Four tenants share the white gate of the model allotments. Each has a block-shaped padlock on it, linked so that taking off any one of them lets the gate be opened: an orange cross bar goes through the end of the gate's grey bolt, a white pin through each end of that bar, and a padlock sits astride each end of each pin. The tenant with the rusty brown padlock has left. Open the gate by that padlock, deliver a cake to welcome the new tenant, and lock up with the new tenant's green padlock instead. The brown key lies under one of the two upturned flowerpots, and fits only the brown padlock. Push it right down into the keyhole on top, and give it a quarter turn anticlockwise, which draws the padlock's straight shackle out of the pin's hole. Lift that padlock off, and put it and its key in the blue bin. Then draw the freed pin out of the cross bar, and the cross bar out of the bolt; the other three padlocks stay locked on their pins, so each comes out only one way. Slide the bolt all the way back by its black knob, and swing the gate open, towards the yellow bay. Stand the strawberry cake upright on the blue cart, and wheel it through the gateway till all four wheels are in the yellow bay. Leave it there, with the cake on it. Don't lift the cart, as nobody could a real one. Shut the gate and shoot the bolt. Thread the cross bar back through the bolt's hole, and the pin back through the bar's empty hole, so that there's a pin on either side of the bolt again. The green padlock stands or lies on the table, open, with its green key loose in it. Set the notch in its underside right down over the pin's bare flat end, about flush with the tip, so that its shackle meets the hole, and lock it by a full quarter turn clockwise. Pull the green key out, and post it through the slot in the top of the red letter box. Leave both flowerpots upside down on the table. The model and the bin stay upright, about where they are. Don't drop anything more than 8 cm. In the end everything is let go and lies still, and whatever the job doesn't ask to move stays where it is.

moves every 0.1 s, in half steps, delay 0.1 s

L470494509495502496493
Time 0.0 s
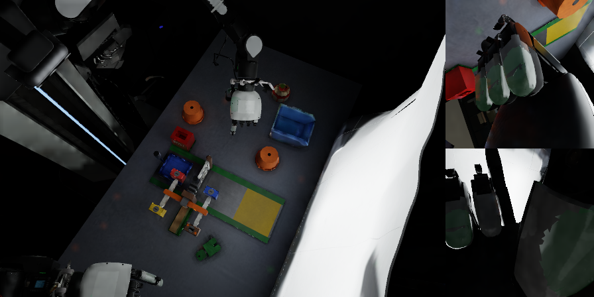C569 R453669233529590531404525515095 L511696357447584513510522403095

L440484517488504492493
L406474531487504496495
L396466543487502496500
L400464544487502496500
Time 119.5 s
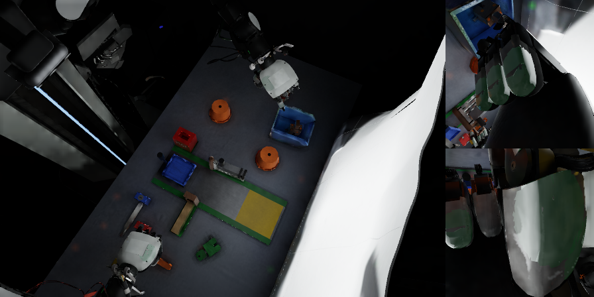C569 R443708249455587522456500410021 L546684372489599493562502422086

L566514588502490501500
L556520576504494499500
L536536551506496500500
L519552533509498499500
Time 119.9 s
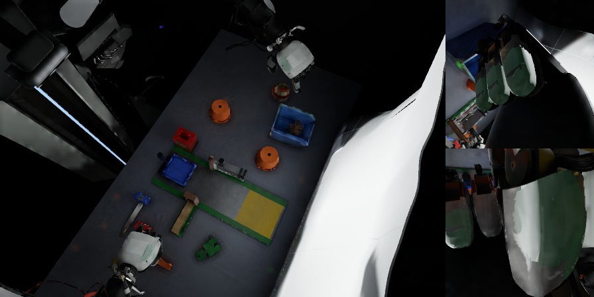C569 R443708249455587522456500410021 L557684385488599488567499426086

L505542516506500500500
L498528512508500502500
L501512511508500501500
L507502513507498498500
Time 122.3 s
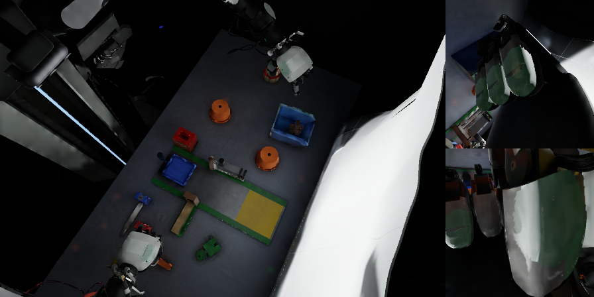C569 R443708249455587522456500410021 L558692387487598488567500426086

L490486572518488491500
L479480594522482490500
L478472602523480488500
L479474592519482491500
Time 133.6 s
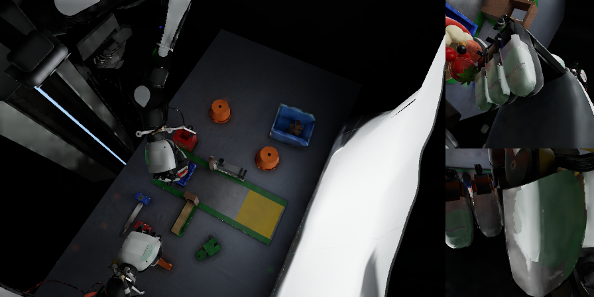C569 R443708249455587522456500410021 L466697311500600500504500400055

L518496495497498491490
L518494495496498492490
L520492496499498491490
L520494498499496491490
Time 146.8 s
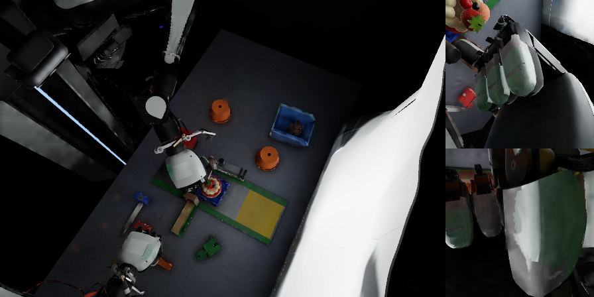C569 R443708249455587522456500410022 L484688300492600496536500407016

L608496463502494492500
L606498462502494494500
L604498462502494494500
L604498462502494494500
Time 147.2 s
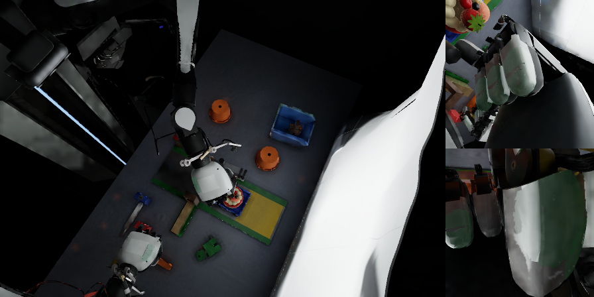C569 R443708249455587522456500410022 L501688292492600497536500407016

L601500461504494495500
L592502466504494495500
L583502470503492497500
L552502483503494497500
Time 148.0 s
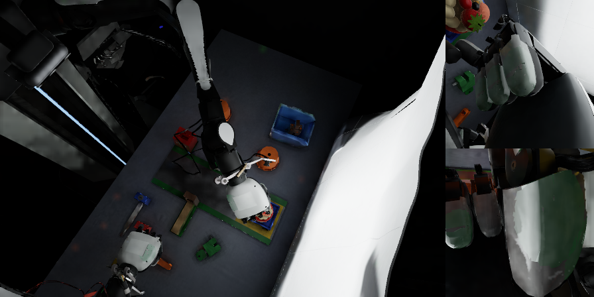C569 R443708249455587522456500410022 L521688282493600497538500408016

L512502510504498495500
L513502511506498495500
L515502513506496495500
L513502512505496497500
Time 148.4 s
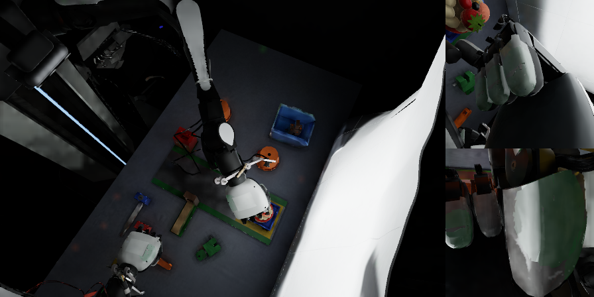C569 R443708249455587522456500410022 L521688282493600497538500407016

L513502511506498494500
L513502511504496495500
L513502511504496495500
L515502513506498495500
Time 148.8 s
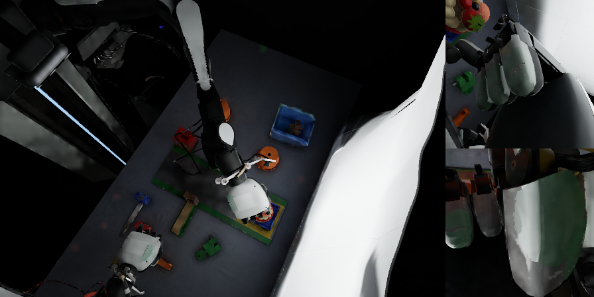C569 R443708249455587522456500410022 L521688282493600496539499408016

L513502512506498495500
L513502512506496495500
L515502513506496495500
L513502511506496495500
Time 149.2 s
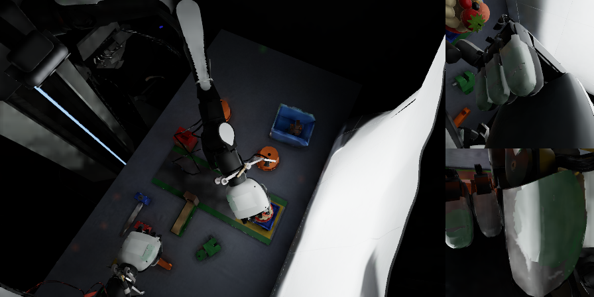C569 R443708249455587522456500410022 L521688282493600497538500407016

L513502511506496495522
L513502511506498495522
L512502510504498495514
L515500511504496495509
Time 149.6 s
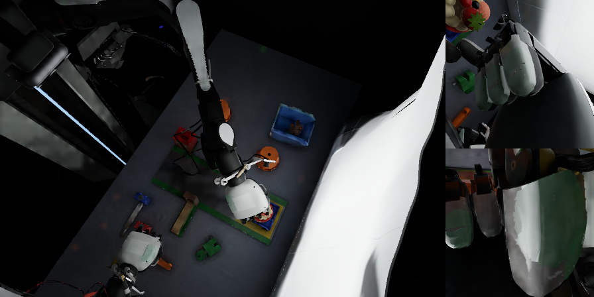C569 R443708249455587522456500410022 L520688282492600496538500408024

L519500514507498492507
L517500514506496494506
L517500514506496495505
L517500514506498494500
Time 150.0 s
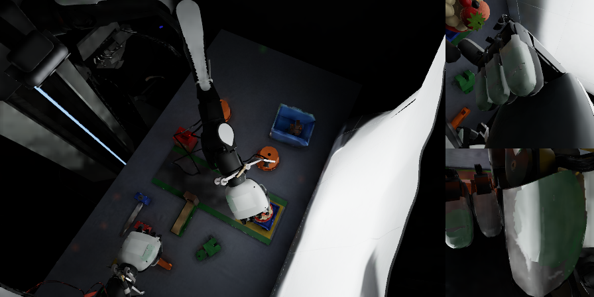C569 R443708249455587522456500410022 L520688282492600496538500408028

L515478513504496493500
L516454516502494492500
L506442527504496489500
L503442545507498483500
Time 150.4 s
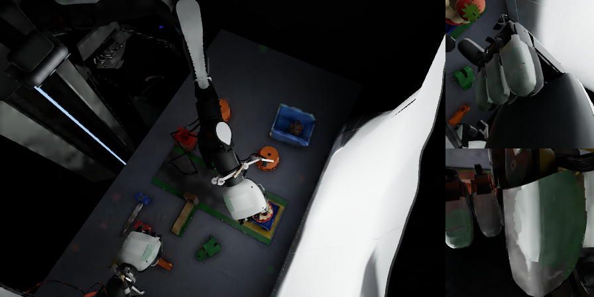C569 R443708249455587522456500410022 L518684282493600497537499407028

L494450565511498478500
L490454579512498476500
L493468575509498478500
L499482569508496482500
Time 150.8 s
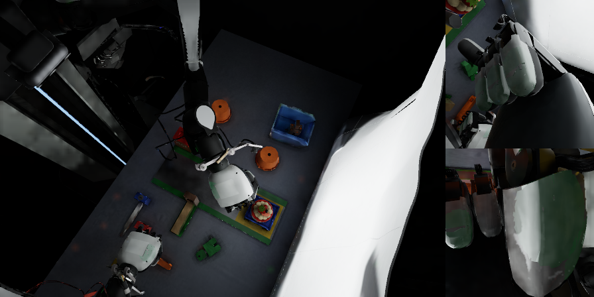C569 R443708249455587522456500410022 L512675289503600500534499406028

L502492566510496482500
L498496566510496482500
L490496570509498480500
L489494574509498478500
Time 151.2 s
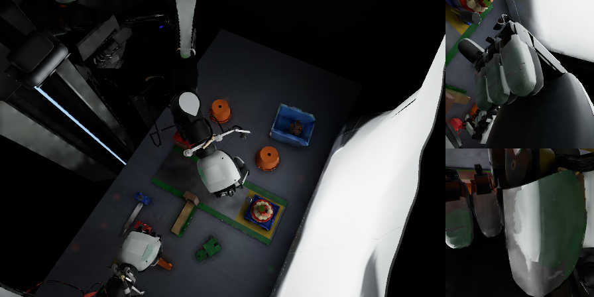C569 R443708249455587522456500410022 L507674298511599502533499406028

L489498574509498478500
L492500573507498477500
L504514554507496483500
L514526536506496487500
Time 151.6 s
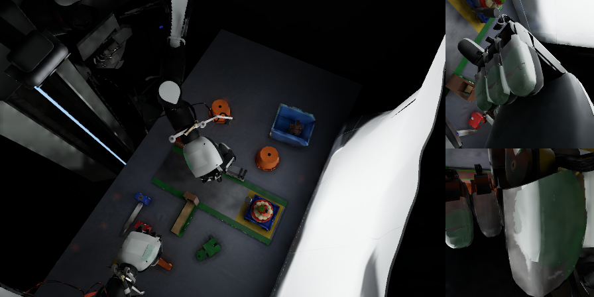C569 R443708249455587522456500410022 L501675308520598505530499405028

L521516521504494489500
L521500513503496490500
L520492509502496492500
L521492507502496492500
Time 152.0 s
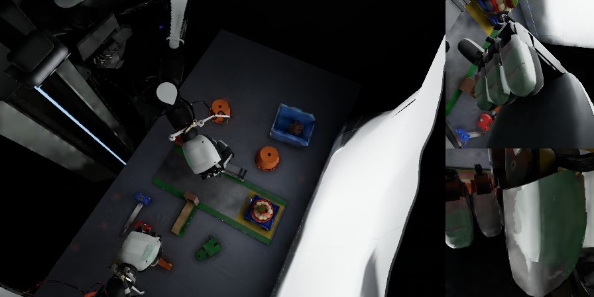C569 R443708249455587522456500410022 L501679311521597507531500405028

L519492506501496492500
L519490506501496492500
L520490509501496492500
L520492509502494492500
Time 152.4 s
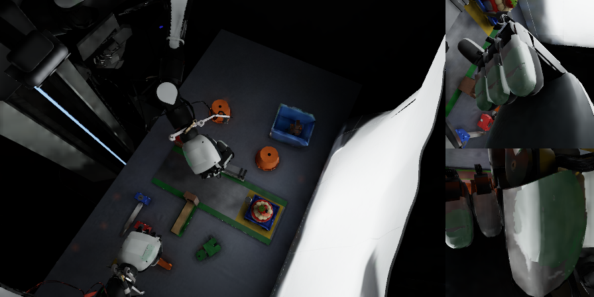C569 R443708249455587522456500410022 L501679311521597507531500405028

L518492508502496492500
L517492505500496494500
L519492506501496492500
L521492507501496492500
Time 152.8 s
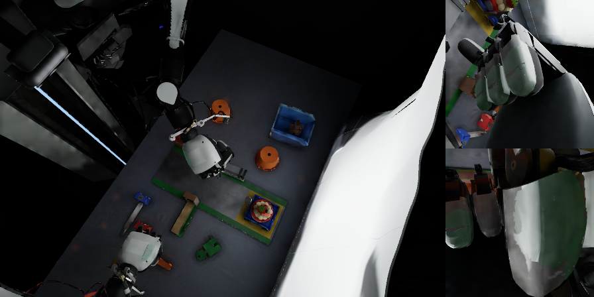C569 R443708249455587522456500410022 L501679311521597507531500405028

L519492506502496492500
L520490509502496492500
L518492508500494494500
L519492506501494492500
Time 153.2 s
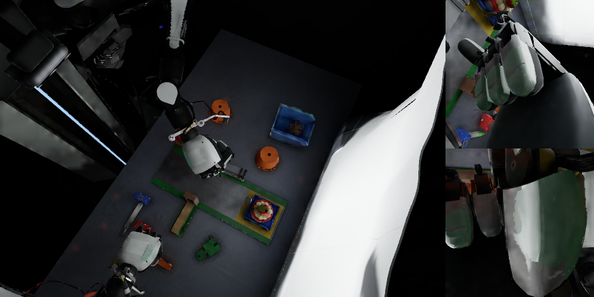C569 R443708249455587522456500410022 L501679311521597507531500405028

L519490506501496492500
L519492506501496492500
L520492509502496492500
L520492509502496492500
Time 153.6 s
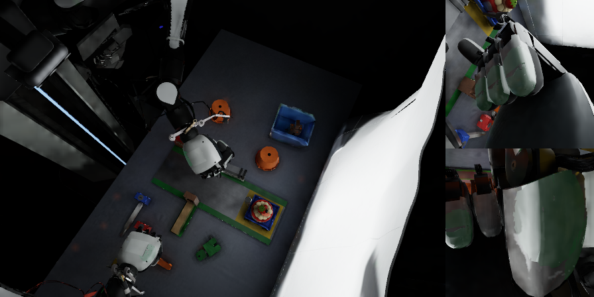C569 R443708249455587522456500410022 L501679311522597507531500405028

L518492508500496494500
L519492506501496492500
L521490507502496492500
L518492508502496492500
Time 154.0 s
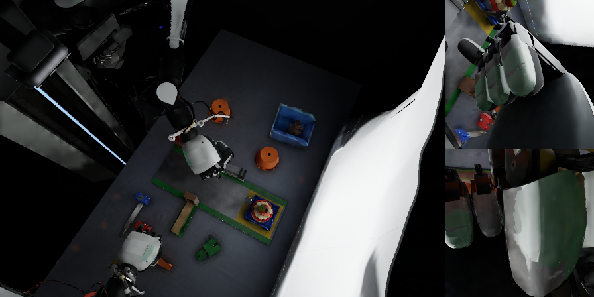C569 R443708249455587522456500410022 L501679311521597507530500405028

L518492508501494492500
L521490507501494492500
L521490507501496492500
L518492508502496492500
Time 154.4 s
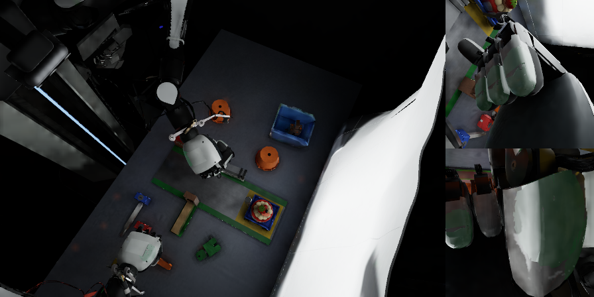C569 R443708249455587522456500410022 L501679311522597507531500405028

L518492508502496492500
L518492508500496494500
L519492506500496494500
L520492509502496492500
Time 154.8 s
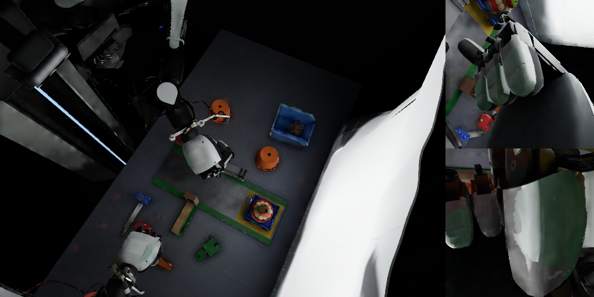C569 R443708249455587522456500410022 L501679311521597507531500405028

L518492508502494492500
L519492506501494492500
L519490506501496492500
L519492506501496492500
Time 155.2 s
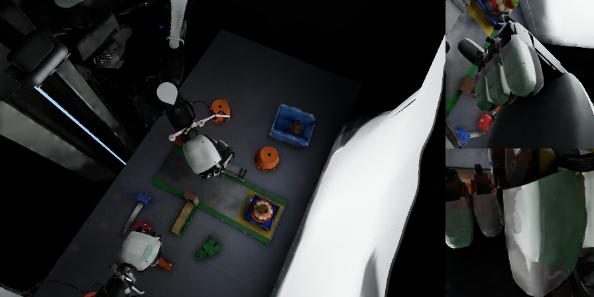C569 R443708249455587522456500410022 L501679311521597507531500405028

L518492508501496492500
L521504507502496492500
L523518507502496492500
L522526509502496492500
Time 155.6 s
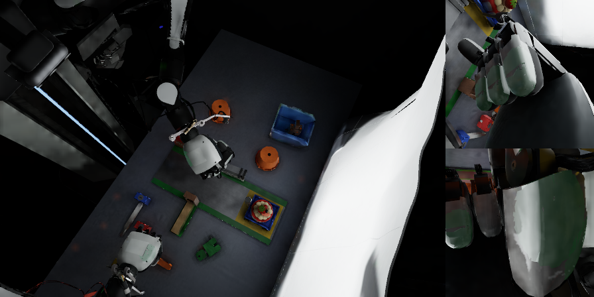C569 R443708249455587522456500410022 L501680311522597506531499405028

L521526507502498492500
L519512506502498492500
L519500506501496490500
L520492504501496490500
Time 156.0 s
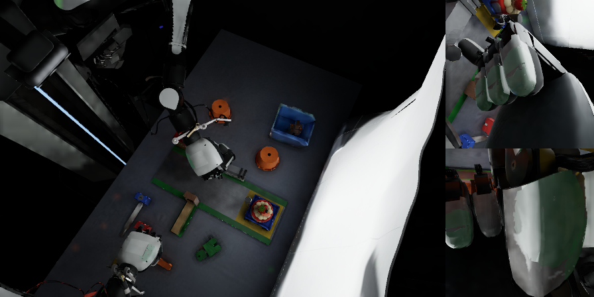C569 R443708249455587522456500410022 L502685312521598507531500405028

L517492505502496492500
L518492504500496494500
L518492504501496492500
L519490506501496492500
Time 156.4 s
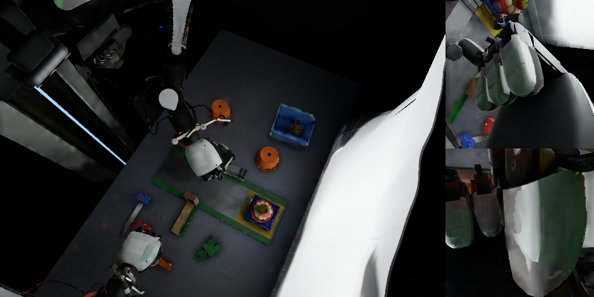C569 R443708249455587522456500410022 L501685312521598507531500405028

L519492506501496492500
L519492506501496492500
L520490504501496492500
L519490506501496492500
L519492506501496492500
L519492506501496492500
L519490506501496492495
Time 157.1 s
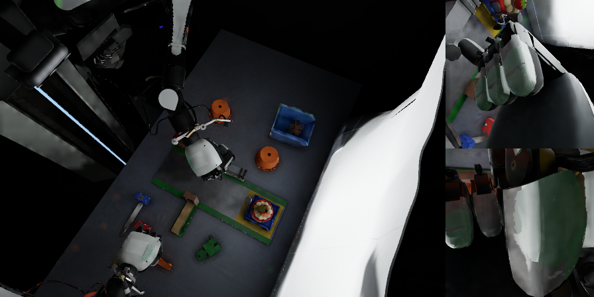C569 R443708249455587522456500410022 L501685311522597507531500405028

L519492506501496492495
L519492506501496492491
L519492506501496492491
L519492506502496492491
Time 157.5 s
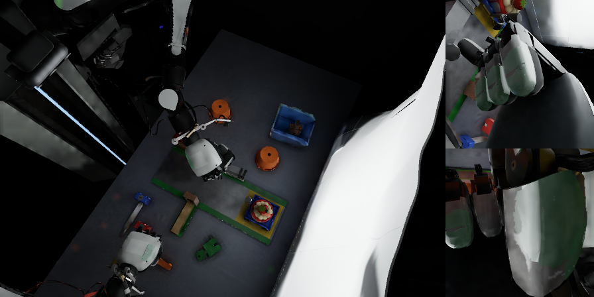C569 R443708249455587522456500410022 L502685311522597506531499405024

L519492506502496492491
L517492505500496494491
L517492505500496494493
L517492505501496492495
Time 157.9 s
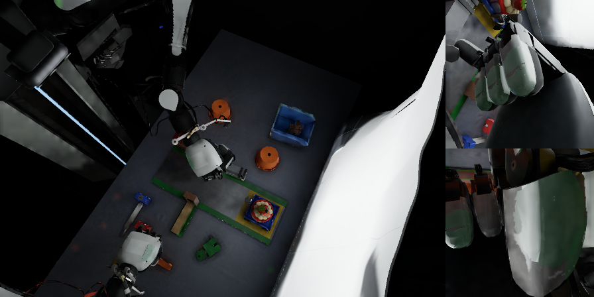C569 R443708249455587522456500410022 L502685311522597507531500405015

L517490505501496492495
L517490505500496494495
L519490506500496494505
L519492506501496492500
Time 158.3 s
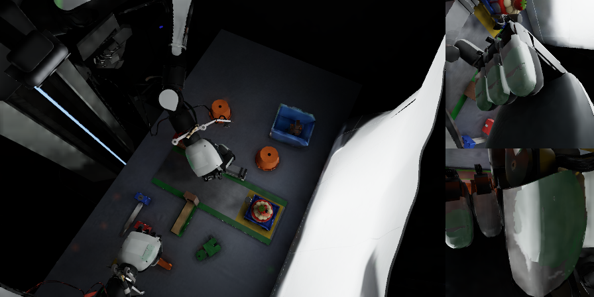C569 R443708249455587522456500410022 L502685311522597507531500405015

L517492499501516492500
L515492492501536492500
L517492493506544494500
L514492496510544495500
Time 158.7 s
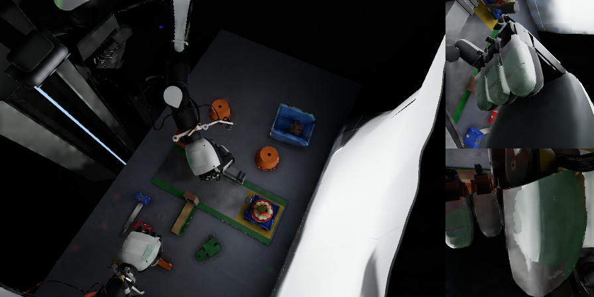C569 R443708249455587522456500410022 L501685310523597504515500401015

L515492499508532496500
L518494504506520495500
L518496504503518497500
L516498503501520496500
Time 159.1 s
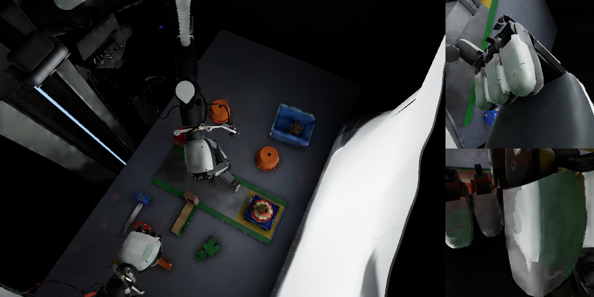C569 R443708249455587522456500410022 L500685308523597503493505400015

L512498502495528494500
L509498499489532494500
L503500499491542501500
L501502498498556499500
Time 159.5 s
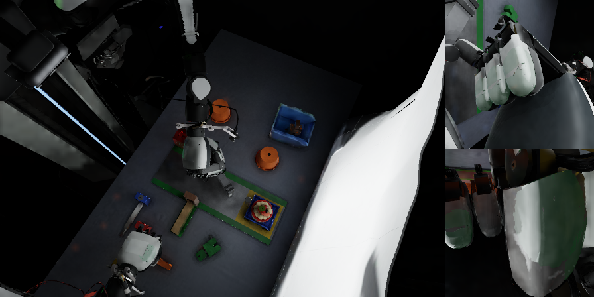C569 R443708249455587522456500410022 L498685307523597493467502406015

L501500498500564494500
L501502498501566492500
L496504499502568494500
L494504498502568494500
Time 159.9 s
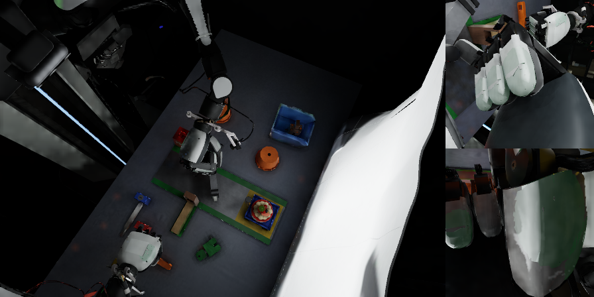C569 R443708249455587522456500410022 L495685306517597484433500426015

L494504498502568494500
L494506498502566494500
L497506497500556494500
L500506494499546496500
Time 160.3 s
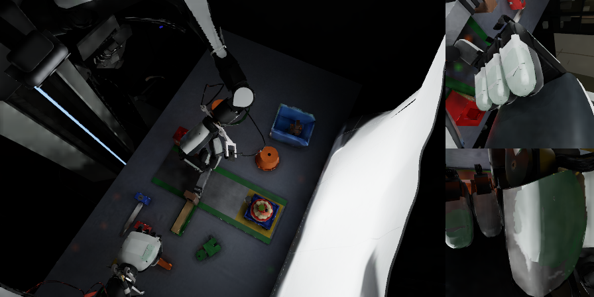C569 R443708249455587522456500410022 L490685307507597478405500470015

L500506479499522496500
L496506467500504494500
L494506458498494493500
L490504451498490493500
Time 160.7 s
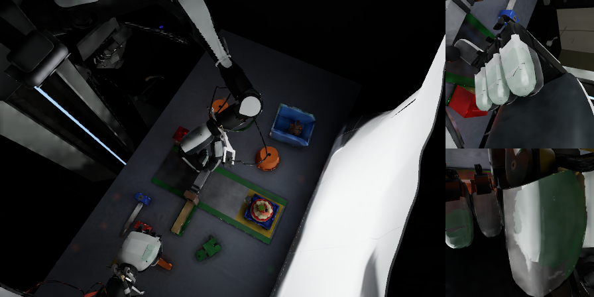C569 R443708249455587522456500410022 L489685305503597478401500483015

L489504450498490493500
L489504450498490493500
L498504466498494493500
L506504481498496493500
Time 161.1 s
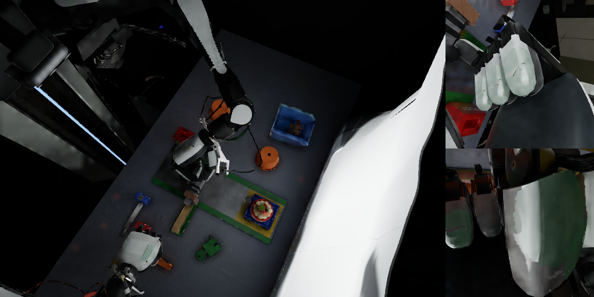C569 R443708249455587522456500410022 L485685297505597478402500478015

L511504491498498493500
L513504493498498493500
L513504493498498493500
L513504493498498493500
L513504493498498493500
L514504494498498493500
L512504495500498494500
L509504497
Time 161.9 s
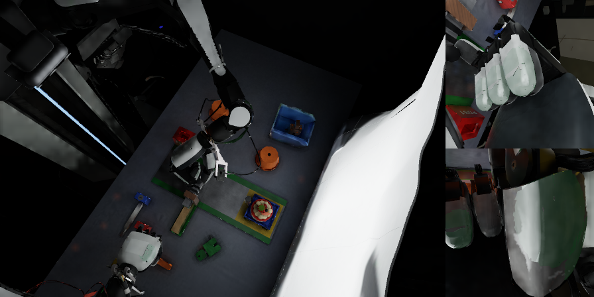C569 R443708249455587522456500410022 L484685296505597478402500478015

L509504497
L511504497
L512504495
R500500500500500500476 L512504495497496495523
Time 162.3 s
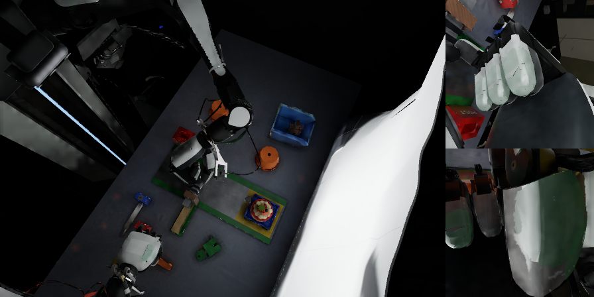C569 R443708249455587522456500410022 L484685296505597478402501478015

R500500500500500500476 L509504497497498495523
R500500500500500500487 L511504497499496496515
R500500500500500500490 L508500501501498498510
R500500500500500500490 L506500500500498500507
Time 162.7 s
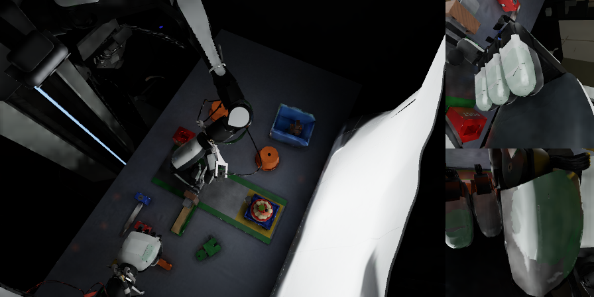C569 R443708249455587522456500410014 L485685296508597477403502478025

R500500500500500500490 L506500500501498498506
L506500500499498497505
L506500500498498499505
R501476503 L508478501500496500505
